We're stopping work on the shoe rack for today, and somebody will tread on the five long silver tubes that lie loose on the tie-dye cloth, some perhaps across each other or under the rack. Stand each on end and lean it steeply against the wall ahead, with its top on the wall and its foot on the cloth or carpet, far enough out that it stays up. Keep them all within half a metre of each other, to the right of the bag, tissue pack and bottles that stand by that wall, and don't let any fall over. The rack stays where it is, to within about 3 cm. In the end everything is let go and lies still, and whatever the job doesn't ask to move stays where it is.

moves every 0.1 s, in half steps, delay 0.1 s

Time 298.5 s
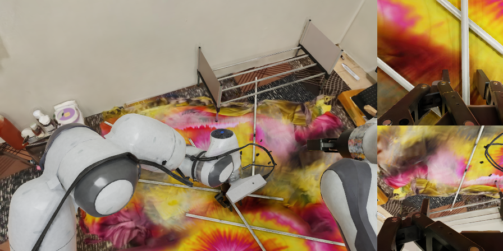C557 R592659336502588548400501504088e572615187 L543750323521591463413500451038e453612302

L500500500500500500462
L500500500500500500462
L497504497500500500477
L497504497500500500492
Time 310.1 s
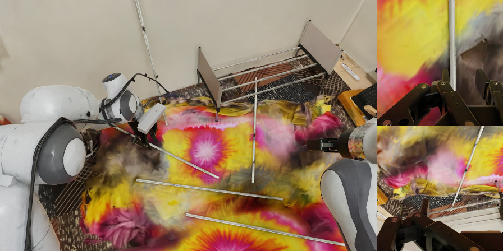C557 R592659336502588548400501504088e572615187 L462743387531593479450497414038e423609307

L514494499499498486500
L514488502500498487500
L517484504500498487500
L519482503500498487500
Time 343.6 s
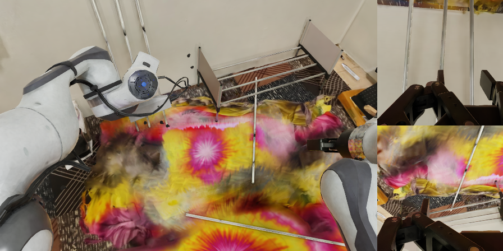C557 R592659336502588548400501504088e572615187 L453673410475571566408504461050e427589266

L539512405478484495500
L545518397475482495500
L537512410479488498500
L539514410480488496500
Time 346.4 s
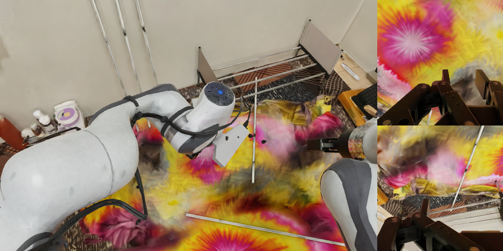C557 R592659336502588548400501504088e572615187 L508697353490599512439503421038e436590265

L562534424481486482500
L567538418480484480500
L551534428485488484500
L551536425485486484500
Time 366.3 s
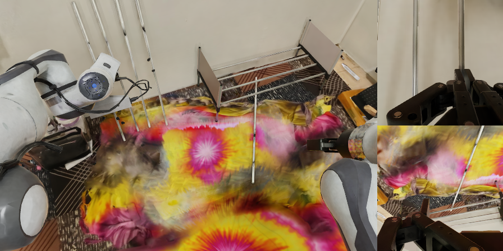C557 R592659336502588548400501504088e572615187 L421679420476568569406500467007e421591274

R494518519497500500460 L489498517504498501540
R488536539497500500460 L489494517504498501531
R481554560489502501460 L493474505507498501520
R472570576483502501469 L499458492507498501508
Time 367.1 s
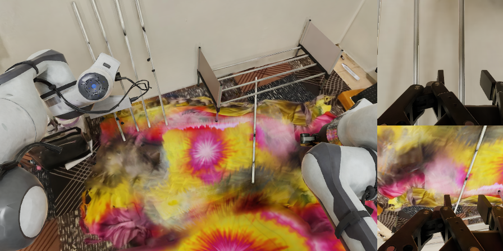C557 R589671345503592539400502505038e573602202 L422678420476567570405501467050e421590273

R471552578478506505500 L517422415
R474542567480506504500 L511432423499502502500
R472548570479504506500 L506436413496504502500
R473554572476506506500 L501440406490506499500
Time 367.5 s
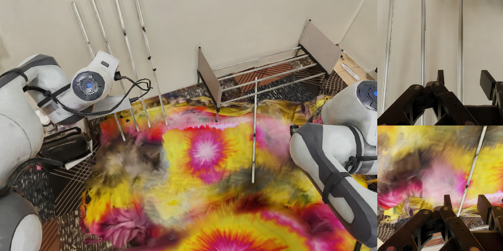C557 R586678353504596529400502506038e574593218 L425670412479568570405502470050e423588262

R471560575474506506500 L499442397488510498500
R474550562479506506500 L498450412490508499500
R471554565478506505500 L496456405491508498500
R471558565476506506500 L497460398487510497500
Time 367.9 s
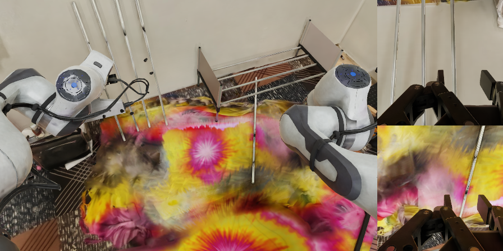C557 R584686362503598517400502507038e575588237 L425663401484572568403501475050e422588248

R469562568474508506500 L497460390485512496500
R473550556478506507500 L498466407488510495500
R474556559476506506500 L495470401488510495500
R474560562475508505500 L494476395488512495500
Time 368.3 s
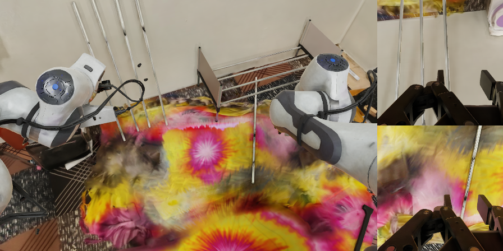C557 R581693369502600507400502509038e575588252 L424659391487575564402500480050e418589237

R470566566474508506500 L492478386487516494500
R472554558479506506500 L495480404490514494500
R474560559476506506500 L493482400488514492500
R474564559476508506500 L491486396488514492500
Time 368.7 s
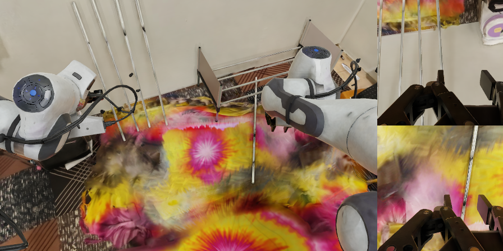C557 R579701376501600496401502510038e575590268 L422657379491579561401500485050e413593224

R471568562474508506500 L489490389485516493500
R475556555479508506500 L494490408488514492500
R475562555476508506500 L492492404489516491500
R475568555476508506500 L490496400488518492500
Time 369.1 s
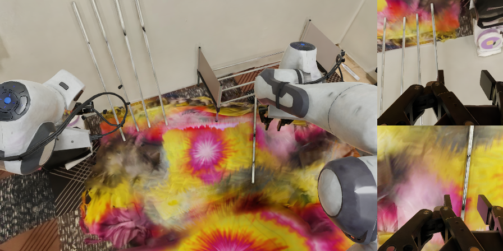C557 R577710382500599485401501512038e575596284 L419657367494583555400499491050e408598213

R472574558474508506500 L487500392487520491500
R476560550479508506500 L494496408489516491500
R476568550479508506500 L492498407492514491500
R477572549476508506500 L492502404495512490500
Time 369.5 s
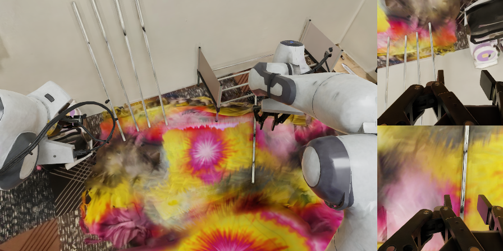C557 R574720389497596472401501513038e575606299 L415658354498587550400499497050e403607203

R477574549476508506500 L489506399495512490500
R479566543480508504500 L491504411496510492500
R480564538486506504500 L495498435499508492500
R483558530490506505500 L501496459501506493500
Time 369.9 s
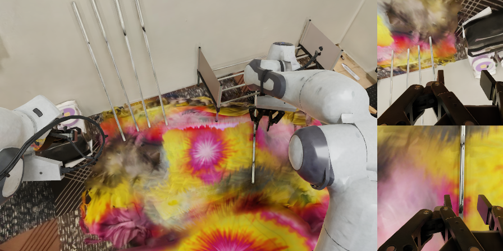C557 R573729393496593464401501515038e575615309 L413659345500588547400500501050e401614196

R485548521493506505500 L502496473501504493500
R486540517495506503500 L504498480500504494500
R487532512495506503500 L503498481
R487526510495506503500 L501496483
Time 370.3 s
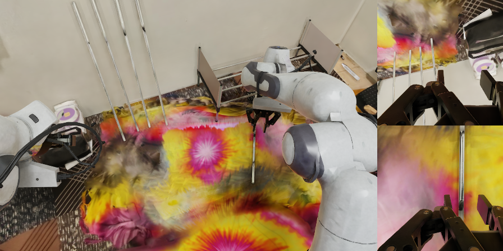C557 R572736396495592461401501515038e575622315 L413659343501588548400501502050e400617193

R487524510495506503500 L501496483
R487524510497504503500 L501494483
R487526510497504503500 L501494483
R488526508497504503500 L501494483
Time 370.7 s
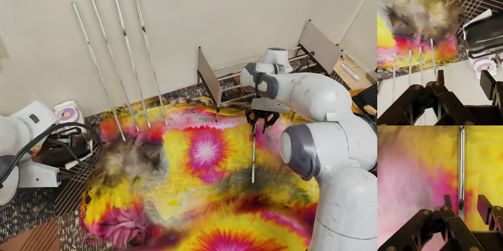C557 R572739397495591460401501515038e575625317 L413659343501588547400501502050e400617193

R489520507497506503500 L501494483
R489516507497506503500 L501494483
R489510504497506503500 L500494484
R489508504 L500494487
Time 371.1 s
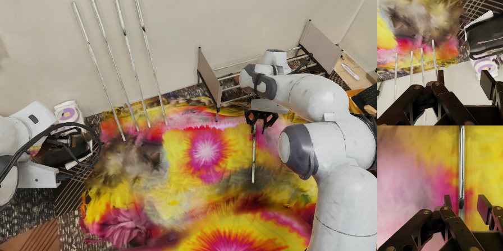C557 R572741397495591459401501515038e575626318 L413659342503588547400502503050e400618192

R490506502 L499496492
R490506502 L501498496
R490506502
R490506502 L502504501
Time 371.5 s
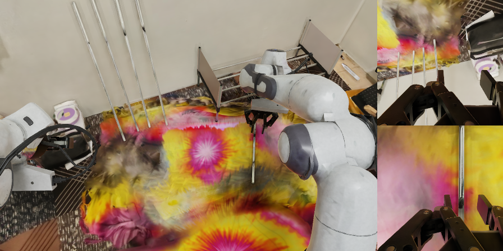C557 R572741398494591459401501515038e575627318 L413658340504588548400503503050e400620191

R490508502 L502506501
R493508502 L502506501
R496506502 L502504501
R496504502 L502504501
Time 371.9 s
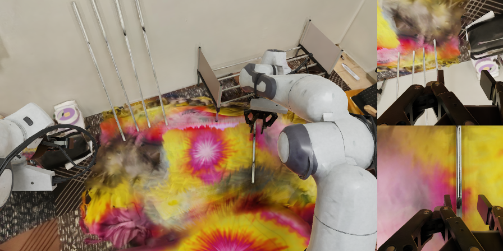C557 R571741398493591459401500517038e575627318 L413658340504588547400503503050e400620191

L502504501
L502504501
L502504501
hold
hold
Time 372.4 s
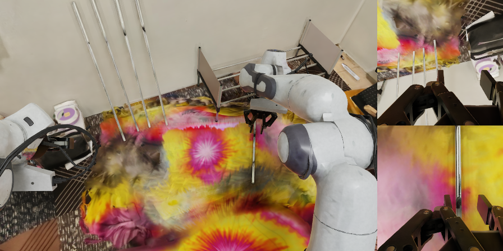C557 R571741398493591458402500517039e575628318 L413658340504588547400503503050e400620191

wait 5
R500506500
R502512501
R502514501
R502518504
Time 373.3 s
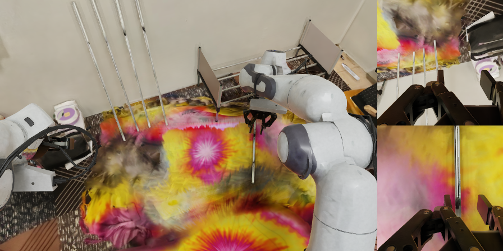C557 R570742398492590458402500518039e575628319 L413658340504588547400503503050e400620191

R502520504
R502518507
R502520507
R502520510
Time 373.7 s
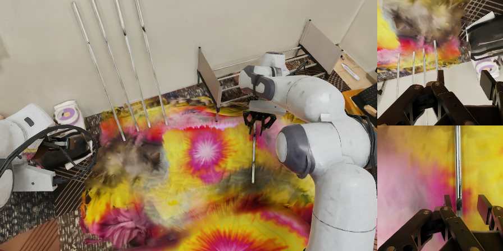C557 R570744398492590457402500518039e575630320 L413658340504588547400503503050e400620191

R502520510
R502522510
R502522510
R502520507
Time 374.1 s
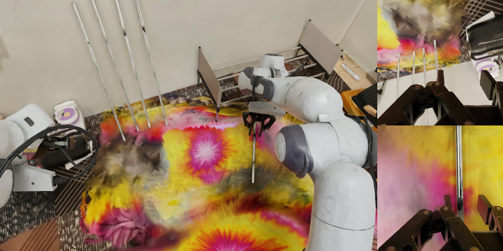C557 R570747398492590457402500518039e575631321 L413658340504588547400503503050e400620191

R502520507
R502518507
R502518507
R501518508
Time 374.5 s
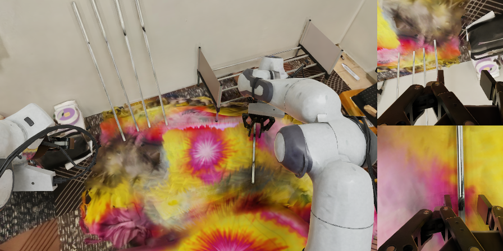C557 R570749398492590457402500518039e575632321 L413658340504588547400503503050e400620191

R501518508
R500500500500500500500
hold
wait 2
R500500500500500500462
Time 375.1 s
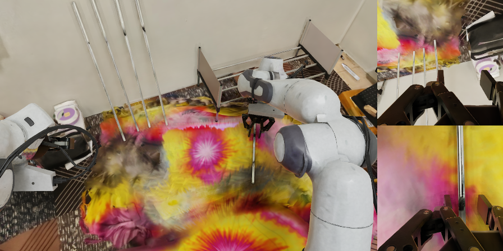C557 R570750398492590457402500518039e575633321 L413658340504588547400503503050e400620191

R500500500500500500462
R500500500500500500464
R504504498500500500481
R504504498500500500493
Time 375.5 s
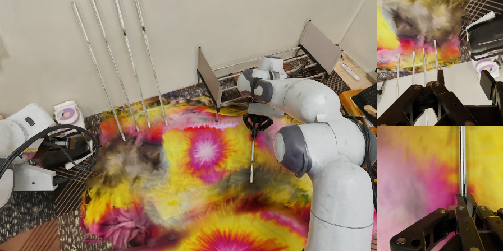C557 R570750398492590457402500518008e576633321 L413659341504588547400503503050e400619191

R503504500500500500493
R503504500500500500493
R504504498
R503504500
R503504500
R503504500
R504504498
R503504500
R503504500
R503504500
R503504500
R504504498
R503504500
R503504500
R503504500
R503504500
R503504500
R503504500
R503504500
R503484497
R502464494
R496458465
R488454437
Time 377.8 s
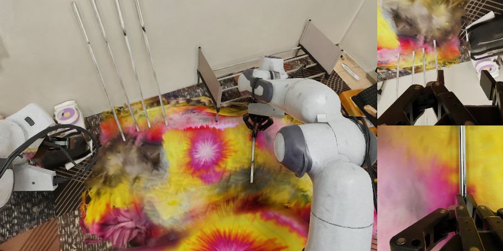C557 R571749398492590457402500519008e576631321 L413658341504588547400503503050e400619191

R485454422
R479458404
R477464391
R475468381
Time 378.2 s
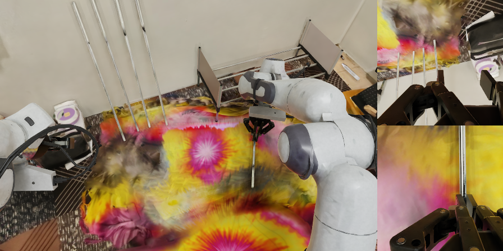C557 R569747389492589455402500518008e575625317 L413658341504588547400503503050e400619191

R479472398
R479472395
R477474394
R477476388
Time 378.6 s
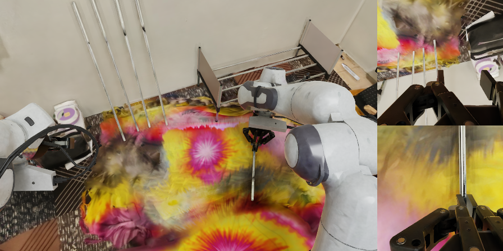C557 R567746378492589455402500518008e575617311 L413658341504588547400503503050e400619191

R479476404
R479474401505500497493
R479474398507500498493
R477476388507500498493
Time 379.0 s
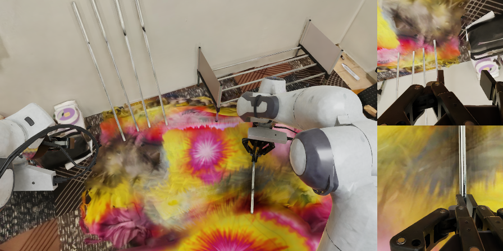C557 R565746364492589455402500518008e574609303 L413658341504588547400503503050e400619191

R479476404506500500493
R480474399506500500493
R480474399506500500493
R478474393507500498493
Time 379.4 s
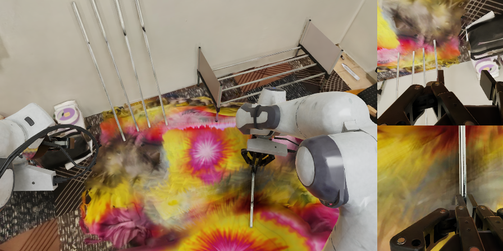C557 R562745353492588454402500518008e573604297 L413658341504588547400503503050e400619191

R481476408507498498493
R481466405507498498493
R479454404508500499493
R477446397508500499493
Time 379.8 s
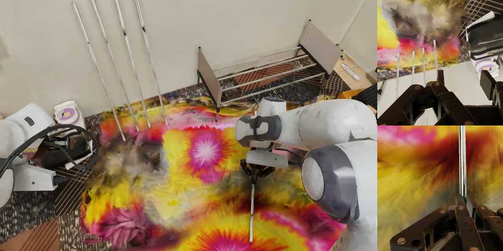C557 R560744340492588453402501518008e573598289 L413658341504588547400503503050e400619191

R483452415508500499493
R482414435515500497493
R479380453521500497493
R474348478531500495493
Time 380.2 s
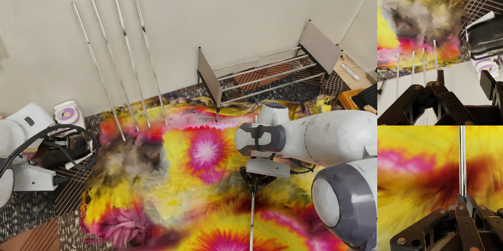C557 R558738333492589455402501518008e572594278 L413658341504588547400503503050e400619191

R468326491539498494493
R461324509546498492493
R456334518549498492493
R449354533547494490493
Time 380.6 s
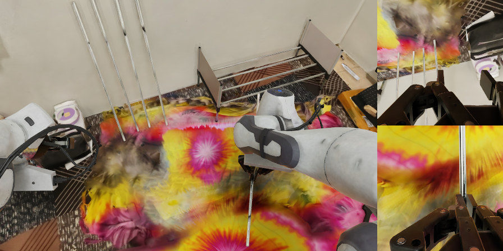C557 R551711338494596474402499519008e572588255 L413658341504588547400503503050e400619191

R444372547547490490493
R439392566546484489493
R435404589547478488493
R439426590543478489493
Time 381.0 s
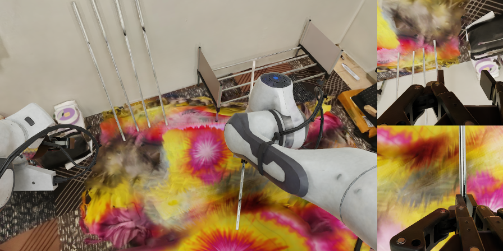C557 R542695346497600494401498515008e572588241 L413658341504588547400503503050e400619191

R444442584536480491493
R451454579532482493493
R465470562525486492493
R463476565524486494493
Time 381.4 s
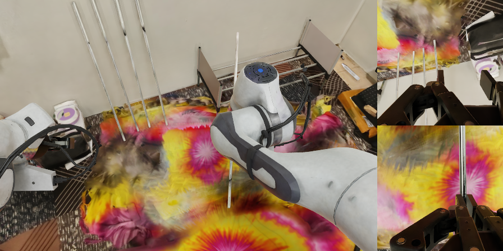C557 R533686358498599512400498505008e571588241 L413658341504588547400503503050e400619191

R457478569526484494493
R450474578528484495493
R457478563524486494493
R453480565524486497493
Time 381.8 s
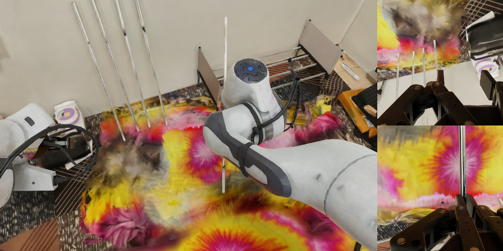C557 R527683368498597523400498499008e570588246 L413658341504588547400503503050e400619191

R450480571527484496493
R446480580529484496493
R454484563524486497493
R452486566524486497493
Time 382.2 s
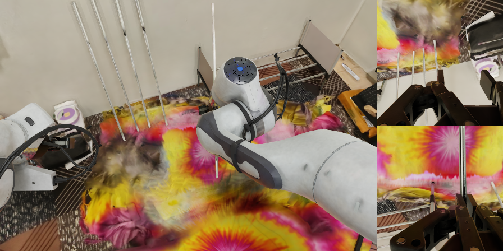C557 R520681379495594535400498492008e568588252 L413658341504588547400503503050e400619191

R449486572525484498493
R444484581530484499493
R454486566524486499493
R453490568526486501493
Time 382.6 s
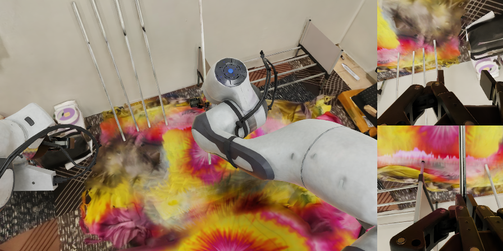C557 R514680388492590543401498486008e567589259 L413658341504588547400503503050e400619191

R451490574526484501493
R447488581530484502493
R454490566524486499493
R452492569524486502493
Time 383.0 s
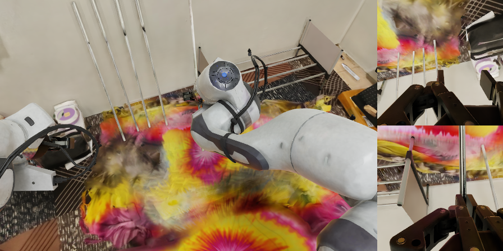C557 R507680398488584553402498480008e566590267 L413658341504588547400503503050e400619191

R449492575526484504493
R444492584530482505493
R455494569524484502493
R453500571521486502493
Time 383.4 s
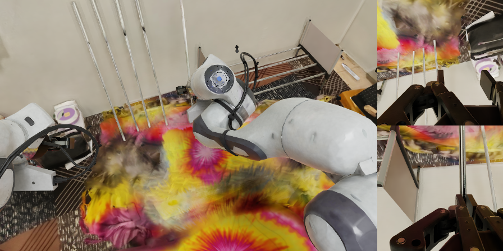C557 R501681410482576562404498474008e565594278 L413658341504588547400503503050e400619191

R445498574521486502493
R436496579523486504493
R443494564519488503493
R443500567517488501493
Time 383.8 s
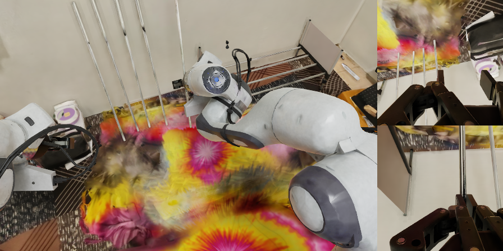C557 R495683421477571567405498470008e563599289 L413658341504588547400503503050e400619191

R442504571513490500493
R440504580513492500493
R446500567511492499493
R451512564510494498493
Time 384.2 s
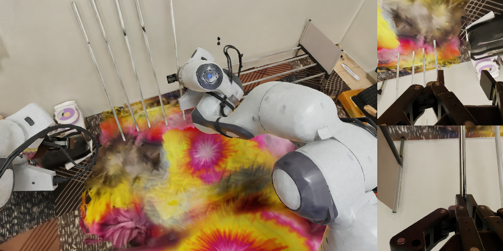C557 R490686429475569568405497468008e560605297 L413658341504588547400503503050e400619191

R458518556510494495493
R464516546510494495493
R470518532508494494493
R475518521508494494493
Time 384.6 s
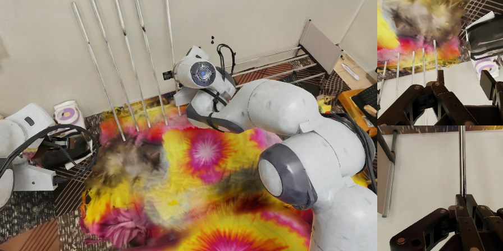C557 R486691438475568569405497468008e557612304 L413658341504588547400503503050e400619191

R481508510508494494493
R482504503508494496493
R483500499508494496493
R484496497508494496493
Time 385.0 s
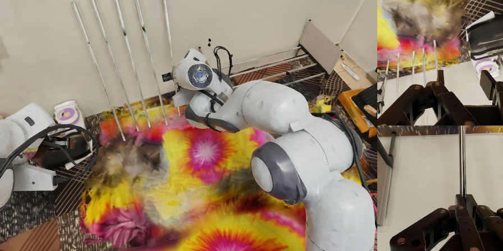C557 R485696440475568569405498468008e555616307 L413658341504588547400503503050e400619191

R484496494508494496493
R484498494507494498493
R484494494507494498493
R484494494507494498493
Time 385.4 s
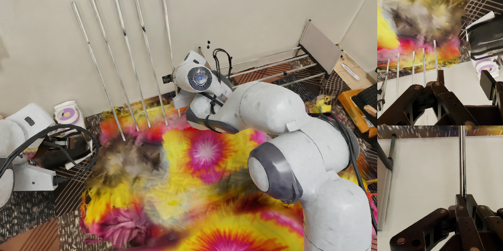C557 R486698440475568569405498468008e554617308 L413658341504588547400503503050e400619191

R483494496507494498493
R483492496508494496493
R483490496508494496493
R484490494507494498493
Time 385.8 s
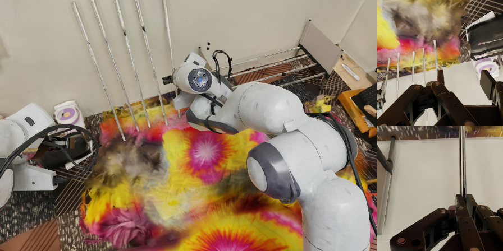C557 R485700440475568569405498468008e554617308 L413658341504588547400503503050e400619191

R484490494507494498493
R484490494505494497493
R484490494505494497493
R485490493505494497493
R485490493505494497493
R485490493505494497493
R485490493505494497493
R485490493505494497493
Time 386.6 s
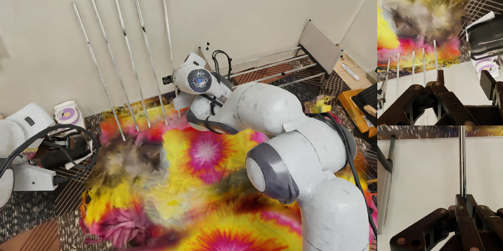C557 R485700440475567570405498468008e553618308 L413658341504588547400503503050e400619191

R487490494504494498493
R491490498
R496492499
R500492500
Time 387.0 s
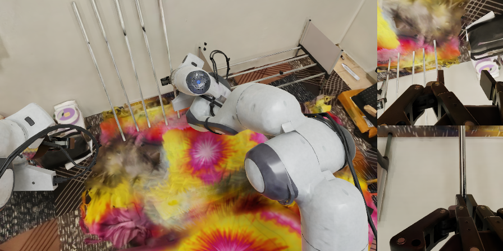C557 R484699439474567570406499466008e553618308 L413658341504588547400503503050e400619191

R500492500
R500492500
R500492500
R500492500
R500492500
R500494500
R503496500
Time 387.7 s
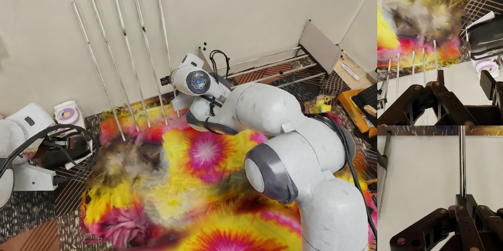C557 R483699439474566570406500465008e553618308 L413658341504588547400503503050e400619191

hold
hold
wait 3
R501498498501500498540
R501498498501500498540
